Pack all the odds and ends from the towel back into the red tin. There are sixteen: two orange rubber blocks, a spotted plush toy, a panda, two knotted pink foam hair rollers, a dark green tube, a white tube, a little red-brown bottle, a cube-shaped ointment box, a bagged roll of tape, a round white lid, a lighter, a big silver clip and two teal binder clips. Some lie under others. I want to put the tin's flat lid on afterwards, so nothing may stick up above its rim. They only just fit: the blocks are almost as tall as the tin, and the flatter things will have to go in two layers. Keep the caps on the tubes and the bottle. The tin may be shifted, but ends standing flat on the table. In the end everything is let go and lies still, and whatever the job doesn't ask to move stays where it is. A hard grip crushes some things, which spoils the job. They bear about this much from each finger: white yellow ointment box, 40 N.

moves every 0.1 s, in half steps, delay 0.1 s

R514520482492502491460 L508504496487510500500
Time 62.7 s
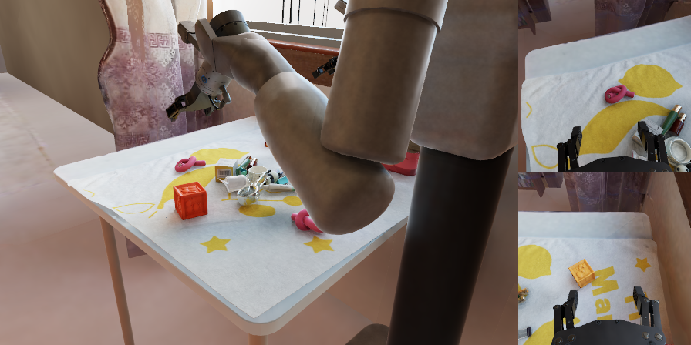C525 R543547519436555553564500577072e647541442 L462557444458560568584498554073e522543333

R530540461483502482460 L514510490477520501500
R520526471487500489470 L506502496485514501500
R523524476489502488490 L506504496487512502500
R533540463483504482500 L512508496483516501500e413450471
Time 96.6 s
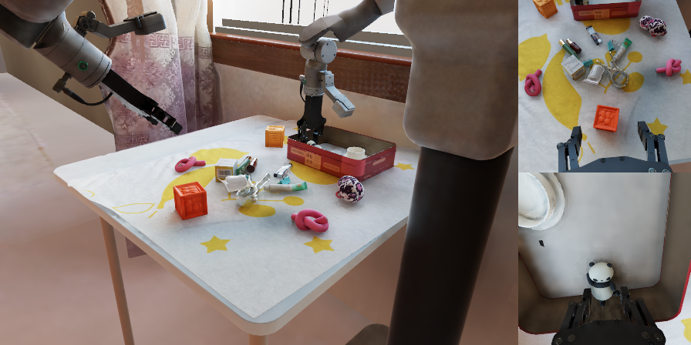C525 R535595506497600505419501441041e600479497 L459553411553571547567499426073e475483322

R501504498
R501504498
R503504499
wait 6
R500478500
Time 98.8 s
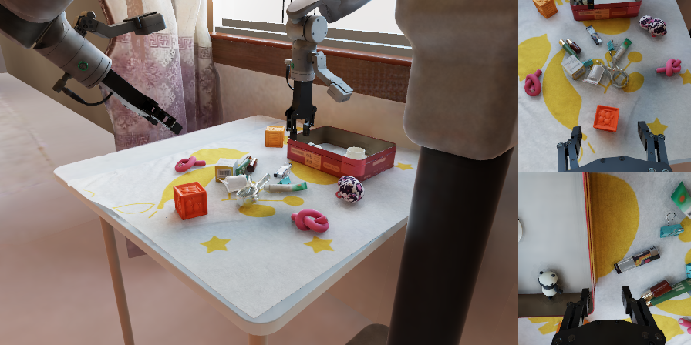C525 R524581476499600503427501431042e590474494 L459553411553571547567499426073e475483322

R474502431496490499500
R473504434498492499500
R474504437498494499500
R483502461
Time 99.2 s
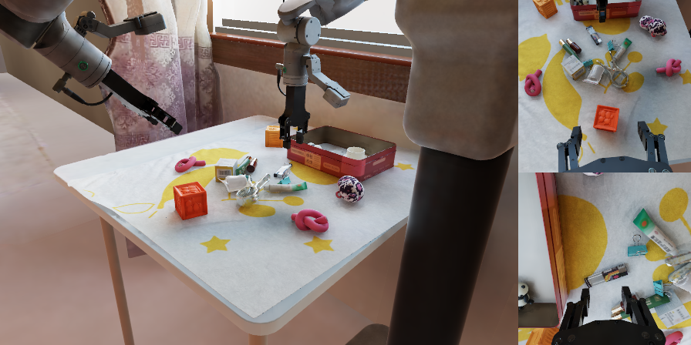C525 R519582464499600501431500427042e584475490 L459553411553571547567499426073e475483322

R487506468500496500500
R488510471
R489512469498496499500
R489508477
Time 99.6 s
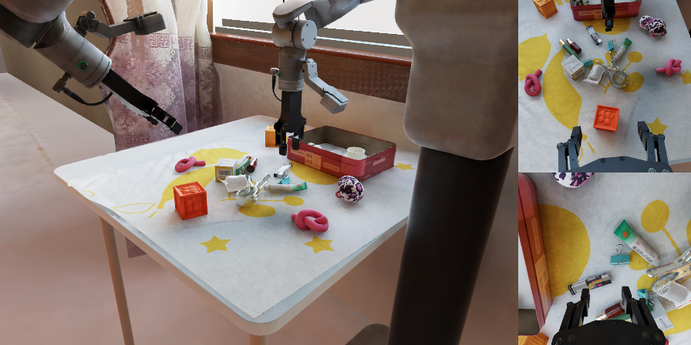C525 R517583458499600501433500426042e580477487 L459553411553571547567499426073e475483322

R490506480500496500500
R493504483
R494504485
R494506487
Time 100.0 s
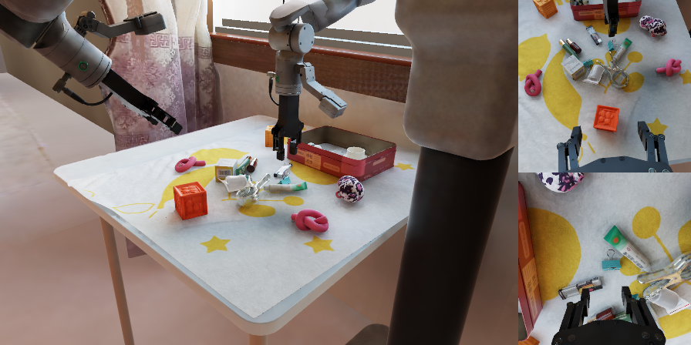C525 R515585454499600501435500424042e578479485 L459553411553571547567499426073e475483322

R494506485498498499500e496518494
R496504488e497518495
R497502491
hold
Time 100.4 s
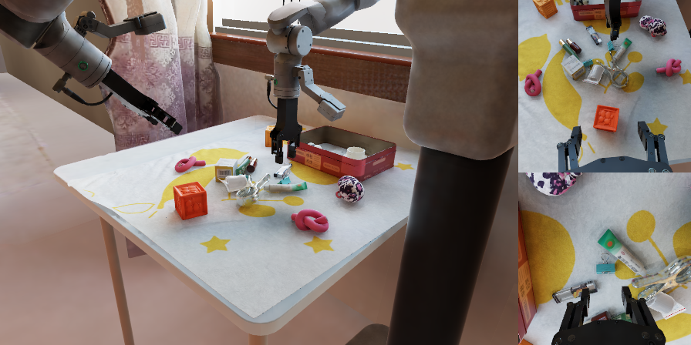C525 R515586452500600500435500424042e577481484 L459553411553571547567499426073e475483322

hold
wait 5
R500522500
R499540502
R503546499
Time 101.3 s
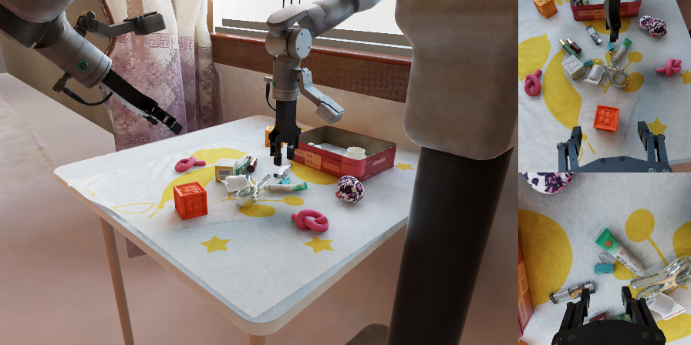C525 R514588452499600500435499424042e576482483 L459553411553571547567499426073e475483322

R503530499
R503524499
R502524501e505530497
R502522501e507532498
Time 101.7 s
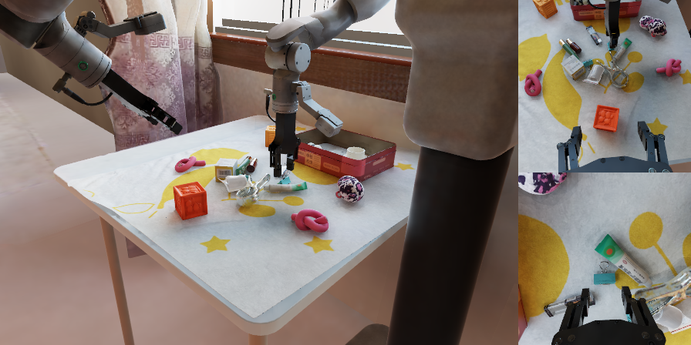C525 R514595452499600500435500424042e576487482 L459553411553571547567499426073e475483322

R503518497
R501516498
R501516498
R503516499
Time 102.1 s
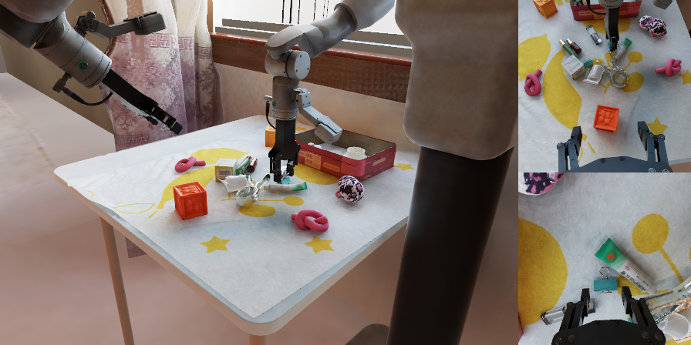C525 R514598452499600500435500424042e576491481 L459553411553571547567499426073e475483322

R502512501
R502506501501500498492e506520500
R502504501500500500492e508520501
R501504496498502499484
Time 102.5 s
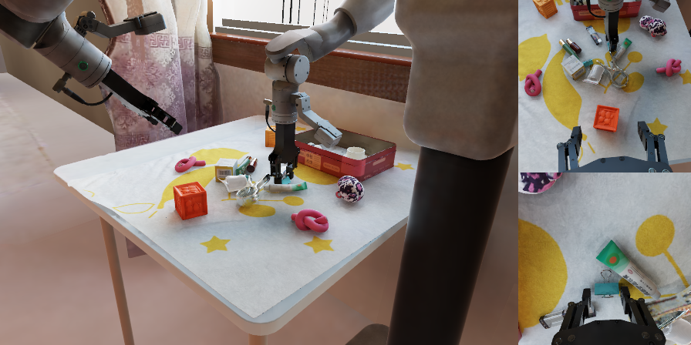C525 R514600452500600501436500424037e576493481 L459553411553571547567499426073e475483322

R501500498500502500484
R499500497500500500484
R501500498498500499484
R501500498500500500492
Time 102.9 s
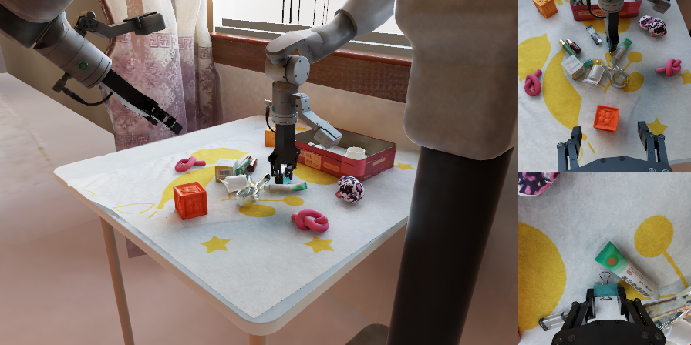C525 R514600452500600501435500424030e577494481 L459553411553571547567499426073e475483322

R501500498500500500492
R503500499500500500492
R502476501
R502452501
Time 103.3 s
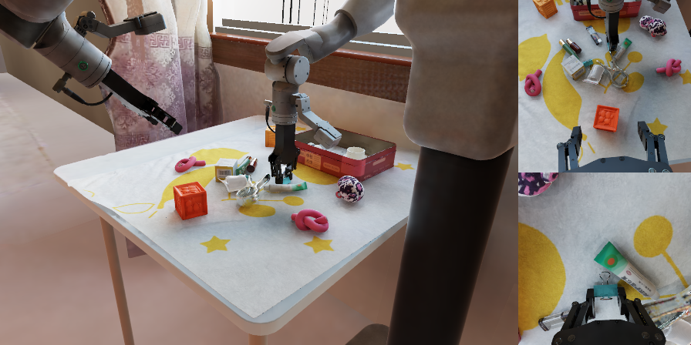C525 R515599452501600500435501424030e578492482 L459553411553571547567499426073e475483322

R506422513499502502490
R516408522499506502490
R529434541501506503490
R541468549501504503490
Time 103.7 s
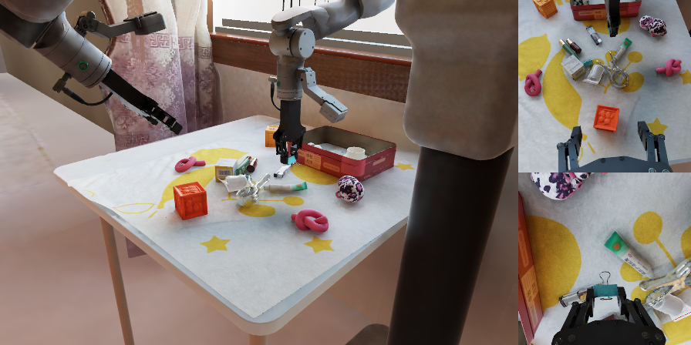C525 R518586455500600500433500426030e582486487 L459553411553571547567499426073e475483322

R552484555500504500490
R529490533e523464518
R529494533502504501490e522464516
R542496545
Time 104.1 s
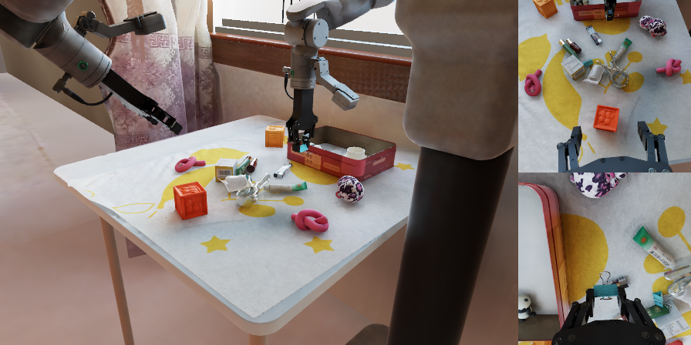C525 R525583463500600500431500428030e590481493 L459553411553571547567499426073e475483322

R553498557502506501490
R533498534
R532498531
R541498541500502500490
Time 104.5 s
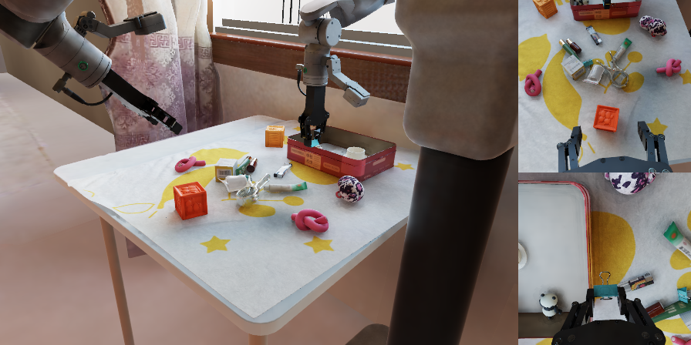C525 R533583471499600501429500430030e598478497 L459553411553571547567499426073e475483322

R548498552500506500490
R531498533
R527498526
R525498525500502500490
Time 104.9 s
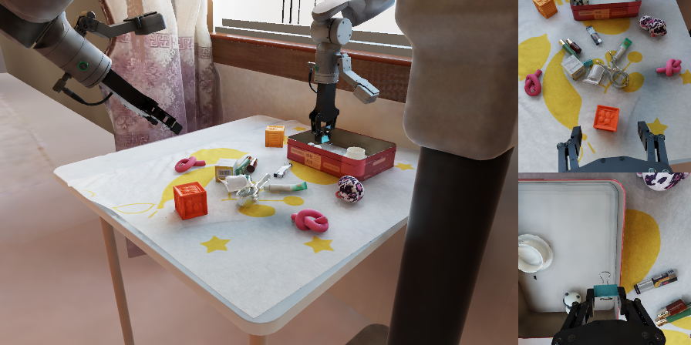C525 R541583479499600501427500431030e607476500 L459553411553571547567499426073e475483322

R525498525
R519498519
R516498516500502500490
R513498513
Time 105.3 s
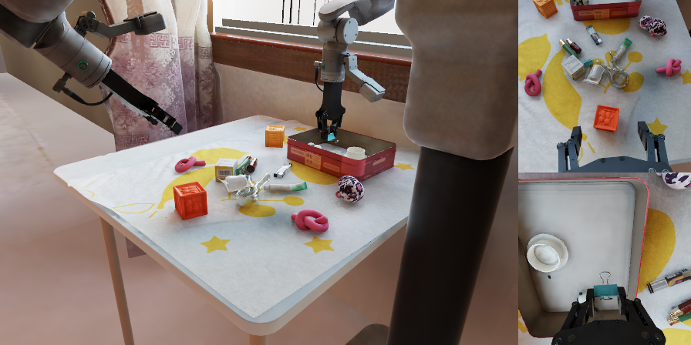C525 R545583483500600501426500432030e611475501 L459553411553571547567499426073e475483322

R511498512
R511498512
R511498512499502502490
R510498509
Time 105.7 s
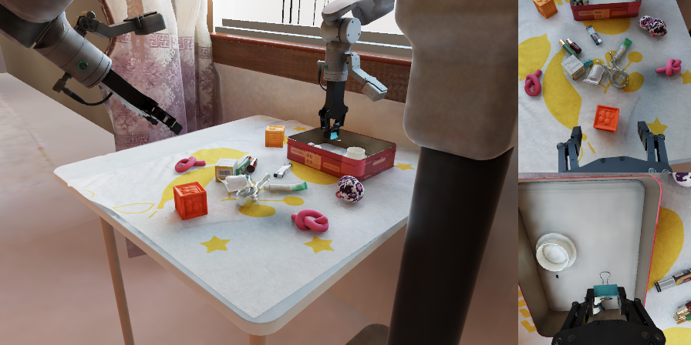C525 R547583486499600501426500433030e614475501 L459553411553571547567499426073e475483322

R506500506
hold
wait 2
R501502503503510499490
R499504502507522498490
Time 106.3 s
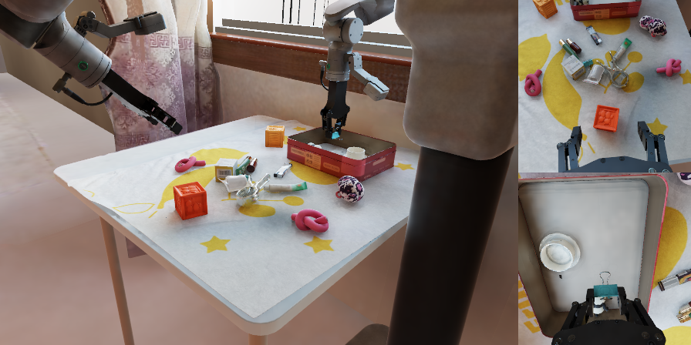C525 R548583487499600501424500435030e615475501 L459553411553571547567499426073e475483322

R498506499507526498490
R499508496505524497490
R501516498503512499490
R499524497
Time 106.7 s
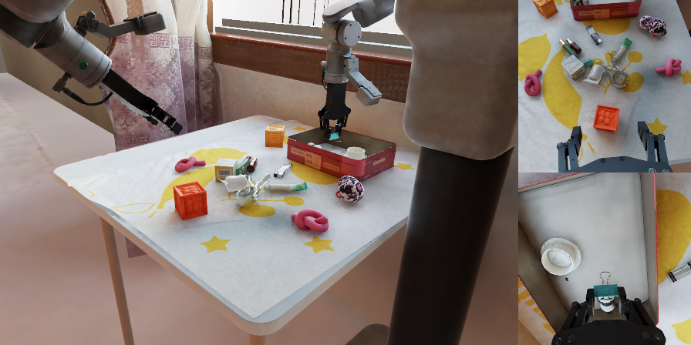C525 R548584488501600506415504448030e613476501 L459553411553571547567499426073e475483322

R501534498
R503540497
R505538497
R503532497
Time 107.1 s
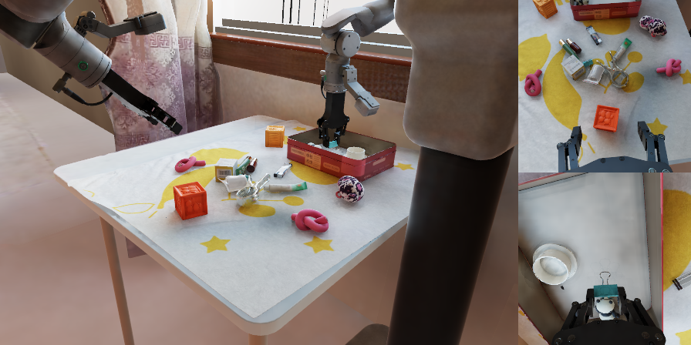C525 R548590488500600506414504448030e612479500 L459553411553571547567499426073e475483322

R501522498
R503518499
R502518501
R503518499
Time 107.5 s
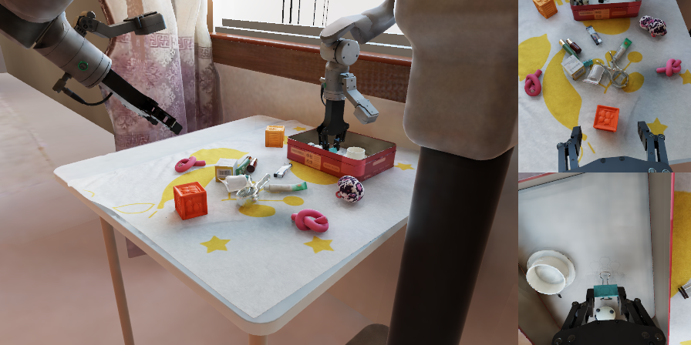C525 R548594488501600506414504448030e610482500 L459553411553571547567499426073e475483322

R501512498
R501512498
R501516498
R503516499
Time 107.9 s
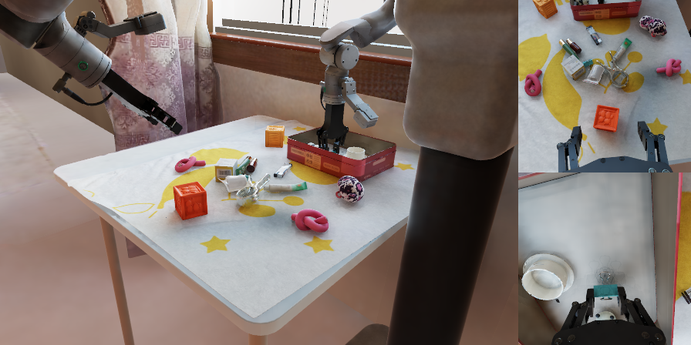C525 R548597488501600506414504448030e610483500 L459553411553571547567499426073e475483322

R501510498501500498514
R501506498501500498507
R501504498
hold
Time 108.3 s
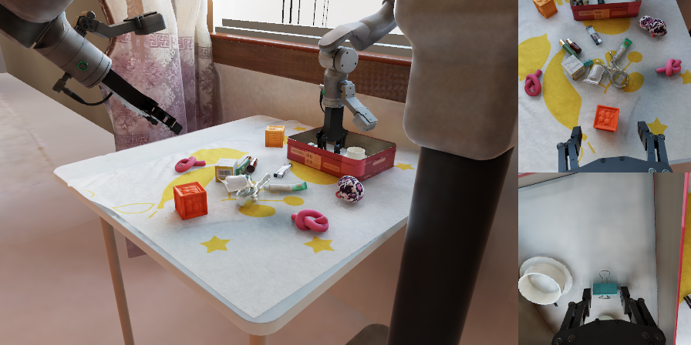C525 R548598488501600506415504448038e609484499 L459553411553571547567499426073e475483322

hold
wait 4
R502478501
R500456500
R495424490499510504535
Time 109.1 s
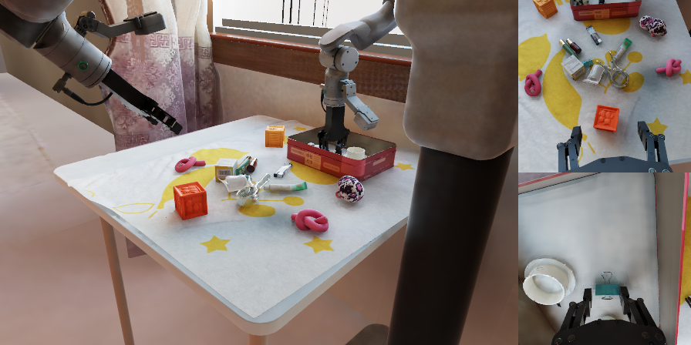C525 R549595487503600506414505449037e610482500 L459553411553571547567499426073e475483322

R494406479499522504535
R491432457499520504523
R491464438498516506506
R498480430497514503500
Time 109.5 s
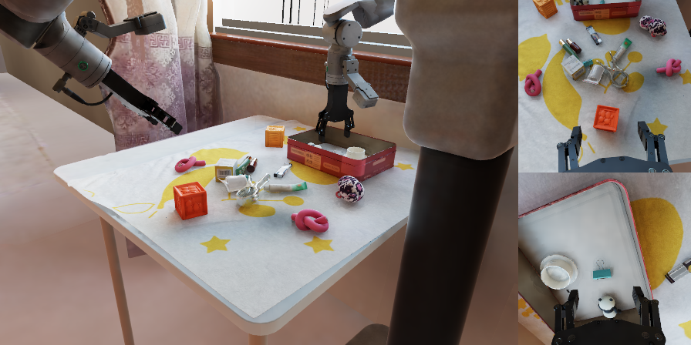C525 R548583481502600505408503461071e613477501 L459553411553571547567499426073e475483322

R499490426497514501500
R498498423497514501500e466494493
R500500422497514501500e463494492
R500498430499514502500
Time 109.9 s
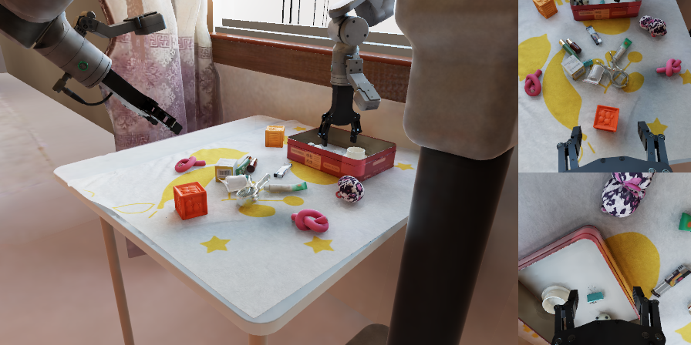C525 R548582466501600503404502473071e609478500 L459553411553571547567499426073e475483322

R499498426497514501500
R498500423497514501500
R498502422497514501500
R500502422496514501500e457512484
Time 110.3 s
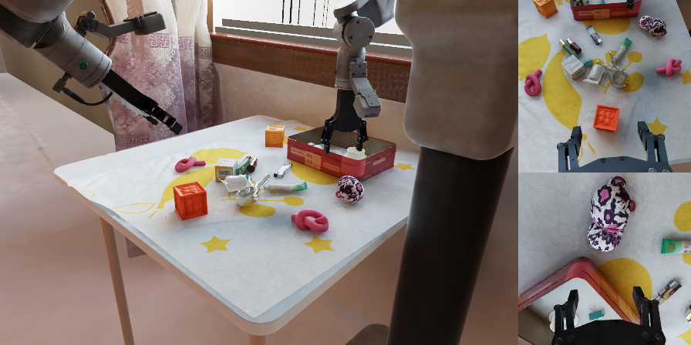C525 R548582452501600503401501485071e602480498 L459553411553571547567499426073e475483322

R500502429496512501500e459510484
R499500460499506502500
R500504462499506502500
R499508464499508502500
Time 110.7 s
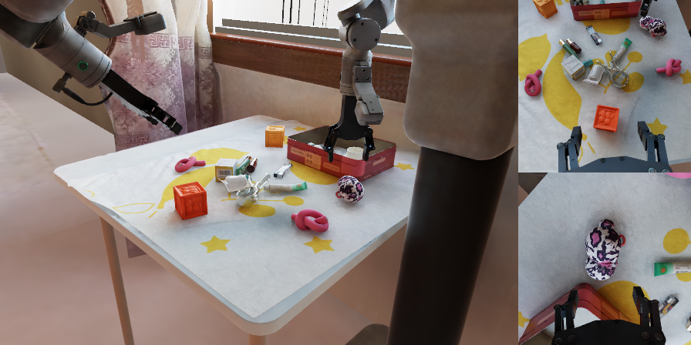C525 R548582441500600501400500494071e595483495 L459553411553571547567499426073e475483322

R502508463497506501500
R499506470498506499500
R500504475
R498504480497504501500
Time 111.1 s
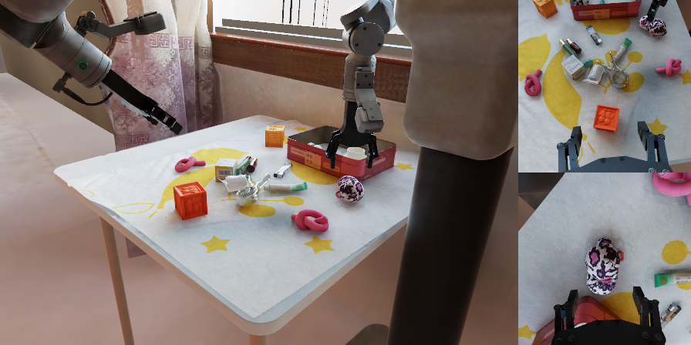C525 R549584435501600501400501498071e592487493 L459553411553571547567499426073e475483322

R499502485
R499502485500502500500e487500494
R497502482500502500500e485502493
R496502488499502502500
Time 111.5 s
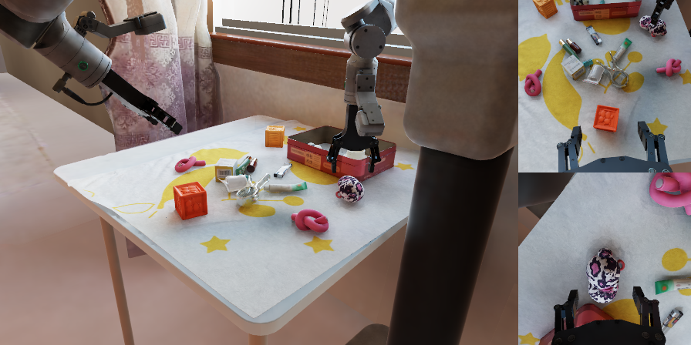C525 R549585431501600500400501501071e591489492 L459553411553571547567499426073e475483322

R498502493
hold
hold
hold
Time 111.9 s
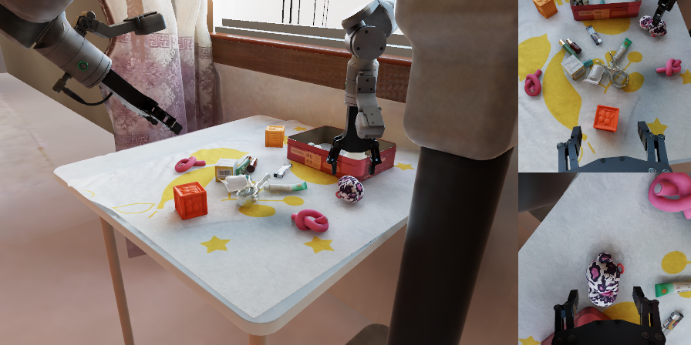C525 R549585430500600500400500502071e590490491 L459553411553571547567499426073e475483322

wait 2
R497518501
R497534501500498500500
R502540501
R501526498
R501522498
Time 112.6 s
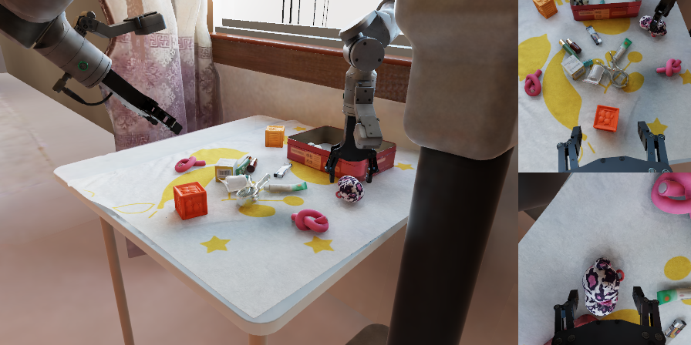C525 R548591430500600500400500501071e590493491 L459553411553571547567499426073e475483322

R500520500
R502520501
R502518501
R502516501
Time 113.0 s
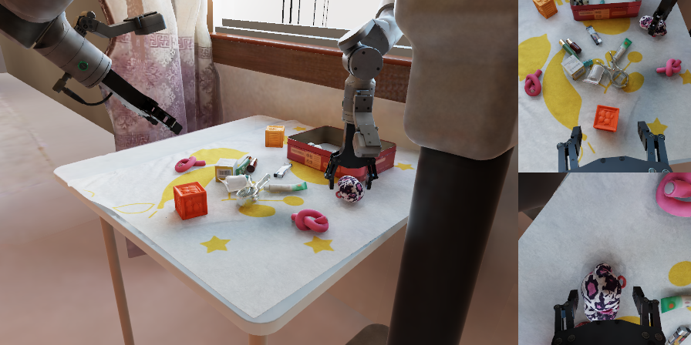C525 R548594430500600500400500501071e590495490 L459553411553571547567499426073e475483322

R500516500
R500514500
R502510501500498500492
R502506501500498500492
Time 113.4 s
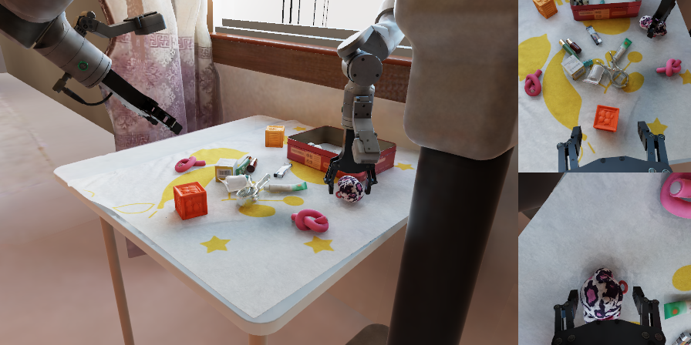C525 R548597430500600499400500501070e590496489 L459553411553571547567499426073e475483322

R500502500500500500484
R499502502500500500484
R499502502502500501484
R499500502502500501484
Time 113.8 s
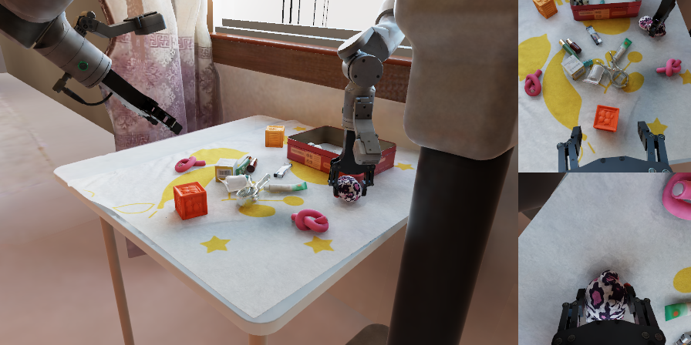C525 R548597430499600500400499500048e590497489 L459553411553571547567499426073e475483322

R500500500500500500484
R500500500500500500484
R500500500500500500484
R500500500500500500492
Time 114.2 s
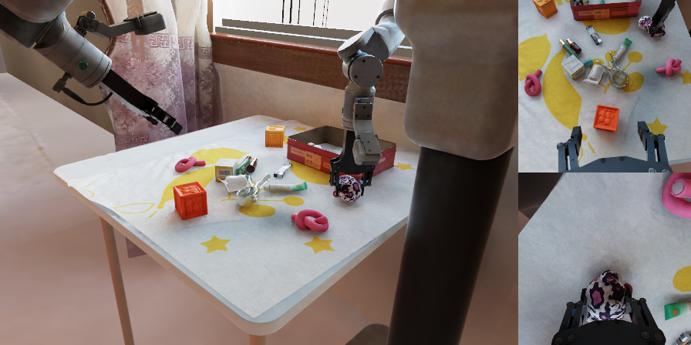C525 R548597430499600500400499500042e590496489 L459553411553571547567499426073e475483322

R500476500500502500492
R500452500500504500492
R496420505497516501490
R496402511497528503490
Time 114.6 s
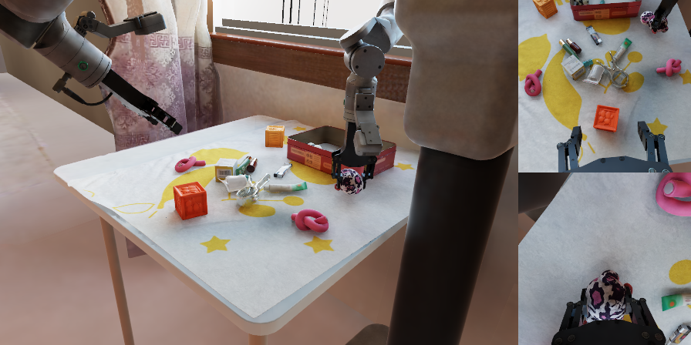C525 R549591430500600499400500504042e591494491 L459553411553571547567499426073e475483322

R494426538499526504490
R495460559499522504490
R498474571499522502490
R500484570497520501490
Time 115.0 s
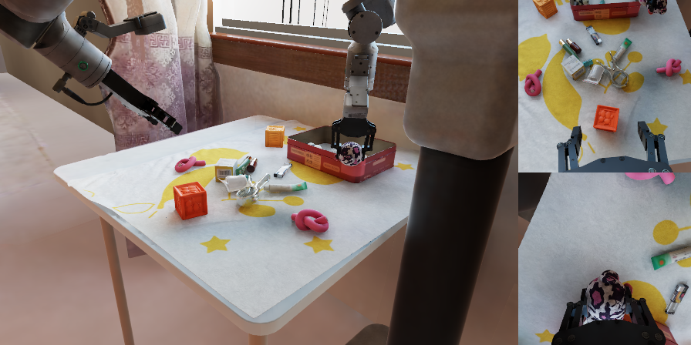C525 R548579438498600498403499522042e600488496 L459553411553571547567499426073e475483322

R499494573497522501490
R500500578499524502490
R500500578499522502490
R501502574497522501490
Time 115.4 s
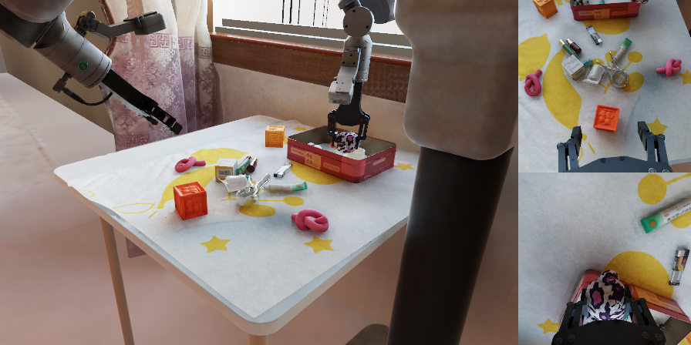C525 R549577453497600497407498537042e611486499 L459553411553571547567499426073e475483322

R500502576497522501490
R500500544499514502490
R502502545500514500490
R502502558496518501490
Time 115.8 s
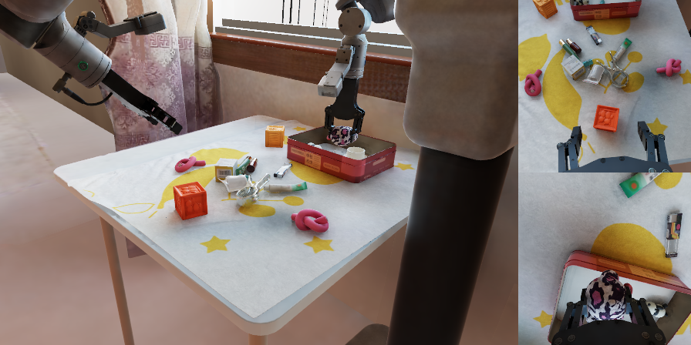C525 R549578465495600497412497548042e620485501 L459553411553571547567499426073e475483322

R502502577497522501490
R502502547498514499490
R500502544498514499490
R502502559497518501490
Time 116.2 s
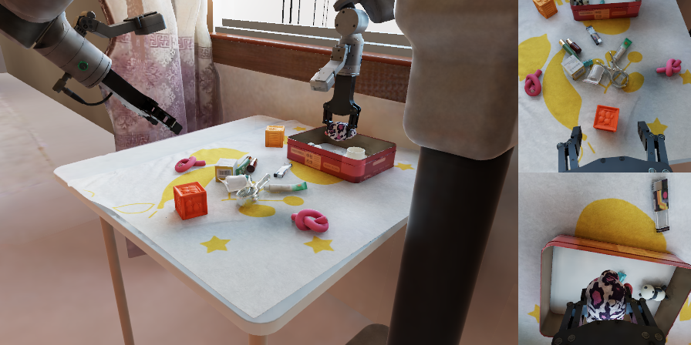C525 R549578476494600495419498558042e625484501 L459553411553571547567499426073e475483322

R502502570497520501490
R502502547498514499490
R501502536498512499490
R500500534498510499490
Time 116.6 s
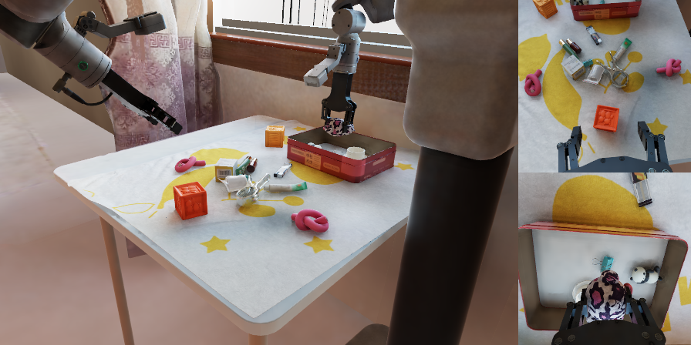C525 R549578487493600495425499567042e628484501 L459553411553571547567499426073e475483322

R501500534498510499490
R501500528497508501490
R501500523499508502490
R500500519500506500490
